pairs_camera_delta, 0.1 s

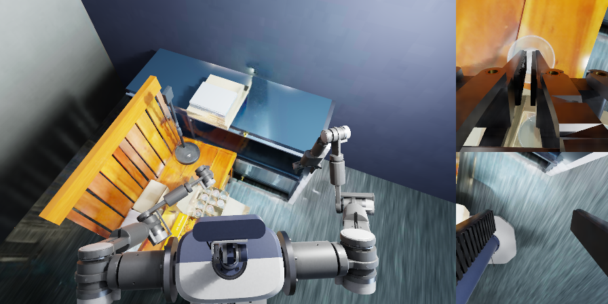R 391 105 1310, -2 50 86, 100 -2 4, 73. L -121 154 1543, 4 21 98, 99 13 -6, 6. Camera 1479, 0 -50 -86

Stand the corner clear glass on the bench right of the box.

R: rotation rx=+0.1 ry=+0.0 rz=+0.1 grip=+1 | L: position x=+0 y=-7 z=-12 grip=-1
